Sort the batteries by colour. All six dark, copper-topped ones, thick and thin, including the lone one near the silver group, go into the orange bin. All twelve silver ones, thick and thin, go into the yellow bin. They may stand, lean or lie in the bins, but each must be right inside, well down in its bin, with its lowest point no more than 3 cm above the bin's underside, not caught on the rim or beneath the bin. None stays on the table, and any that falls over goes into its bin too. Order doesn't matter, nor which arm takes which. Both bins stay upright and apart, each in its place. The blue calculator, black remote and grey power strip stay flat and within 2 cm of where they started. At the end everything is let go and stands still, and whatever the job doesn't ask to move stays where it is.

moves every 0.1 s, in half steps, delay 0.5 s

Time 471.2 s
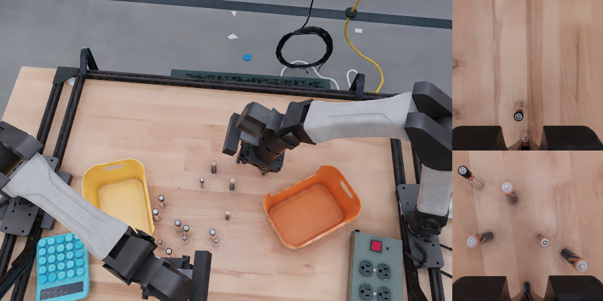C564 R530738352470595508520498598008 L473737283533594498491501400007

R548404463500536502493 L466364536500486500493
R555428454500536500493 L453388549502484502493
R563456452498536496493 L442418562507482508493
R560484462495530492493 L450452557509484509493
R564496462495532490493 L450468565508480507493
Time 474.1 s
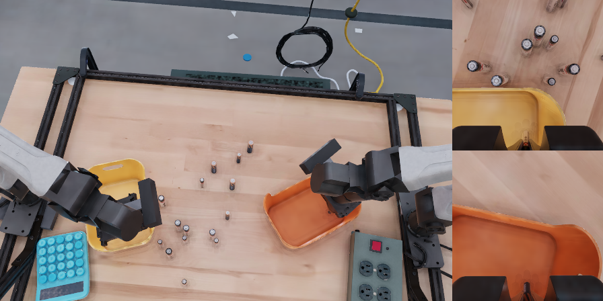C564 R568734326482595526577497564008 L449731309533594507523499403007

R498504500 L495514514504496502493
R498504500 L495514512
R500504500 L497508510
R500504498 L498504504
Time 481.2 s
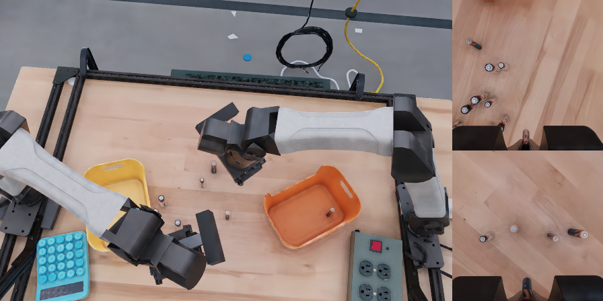C564 R515721340486595527580495560011 L478716291534594509526500403007

R565472456504512502490 L442478568496504498493
R563476450504512506490 L443482574496504496493
R559484452505512508490 L446486572496506494493
R555494456505514508490 L450496567496508494493
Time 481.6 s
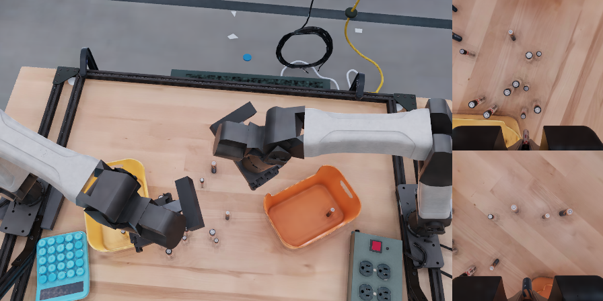C564 R521712333485595527581497558011 L469712304532594511527503404007

R546510463505514508490 L454508565496508496493
R538520465503514510490 L458514563496508494493
R532524466503514512490 L460518559496508494493
R522532471503514514490 L463530554495508492493
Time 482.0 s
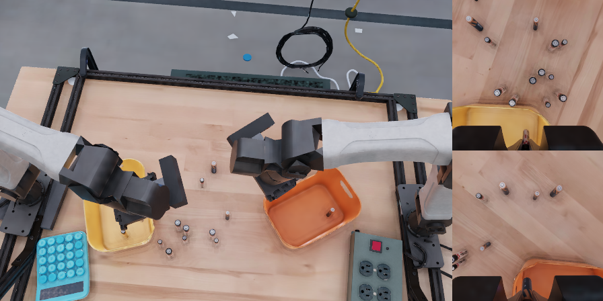C564 R531712326488595527583494556011 L460712315530595512528503404007

R514536475503512516490 L469538548495510490493
R507538480503512518490 L477542542495510490493
R497522486503510518490 L490526527495510490493
R487516491503508518490 L505522516497510488493
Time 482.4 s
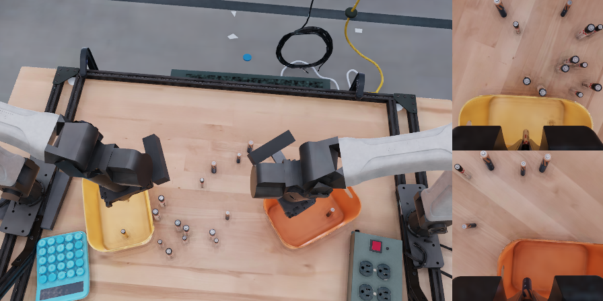C564 R541717320492596528584491553011 L451715327528595512529503404007

R482510495503506518490 L512522507497510486493
R484512497503506516490 L508526507497508488493
R490510497503504514490 L507522508497506488493
R490508495503504512490 L510514505497504488493
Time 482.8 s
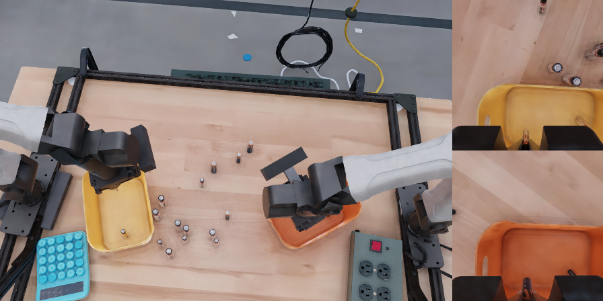C564 R548726316494596529586490550011 L442723335527596511529503404007

R490506497503504512490 L514508503497504488493
R490504497503504512490 L514506503497502488493
R492504497503504510490 L510506505497502490493
R494504496503504508490 L506508506497502492493
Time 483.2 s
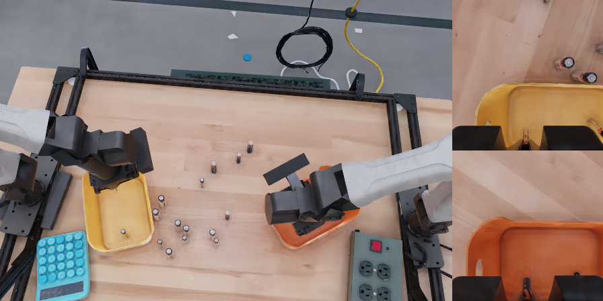C564 R548730315492595529587492548011 L441729337527596510526503404007

R494504496503502508490 L506508504498502494493
R494500498503502508490 L508504501498504494493
R494498498502502506490 L508500501498504494493
R494494498502502506490 L508498501498502494493
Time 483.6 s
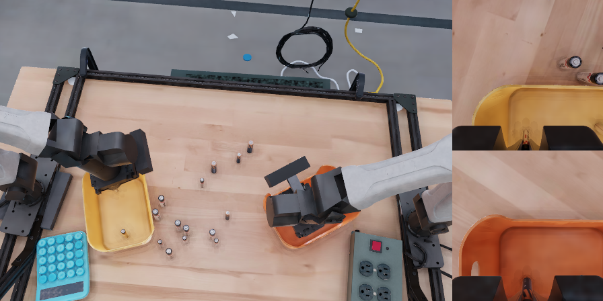C564 R548733315491595529588494548011 L441732338529595510526502403007

R492492499502502506490 L506496500
R494494498502502506490 L504496500
R494494498502502506490 L504496500
R494494498502502506490 L504496500
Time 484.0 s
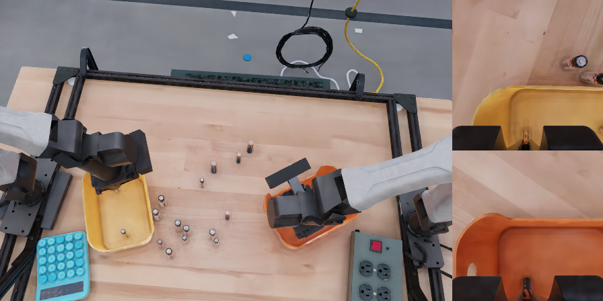C564 R548735315490595529588495547011 L441734338530595510526502403007

R496494498 L504494500
R498494500 L504494500
R500494502 L502496500
R500494500
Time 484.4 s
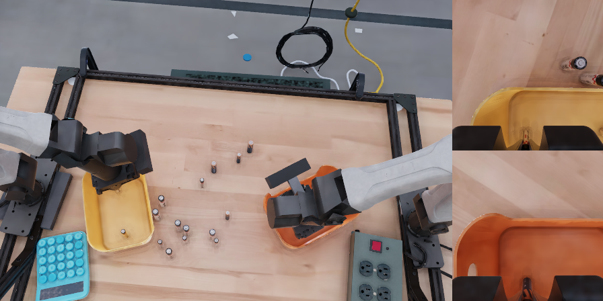C564 R548735315490595529588495547011 L441734339531595509526501403007

R500496500
hold
hold
hold
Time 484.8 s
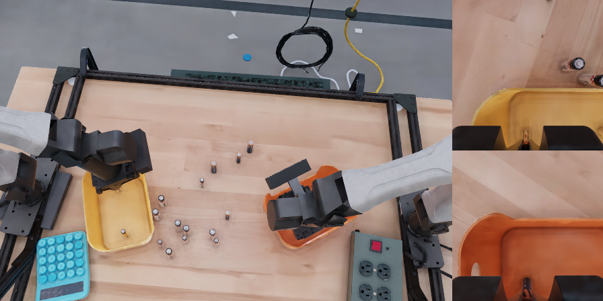C564 R547735315488595530588496547011 L442734338532594509525500403007

R500500500500500498523 L500500500500500500531
R500498500500500500523 L500498500500500500531
R496470504500500500522 L502468498502504500528
R493444510 L506438494502508500506
